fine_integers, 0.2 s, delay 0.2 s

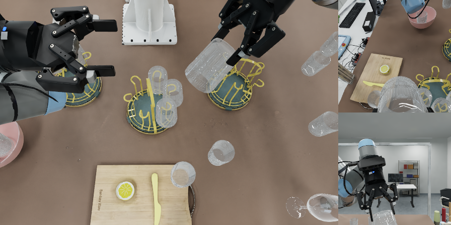R 595 -65 539, 1 100 0, 100 -1 -1, 88. L 546 139 466, 29 -50 -82, -95 -24 -19, 66. Camera 834 -16 815, -40 9 -91, 7 100 7
59455,-6510,53868,-12199,-12019,-12077,8758,54563,13890,46642,21699,-17908,8345,6640

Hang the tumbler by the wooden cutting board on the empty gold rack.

59440,-6505,53884,-12198,-12019,-12082,8760,46992,27803,36751,24244,-18707,4043,2560
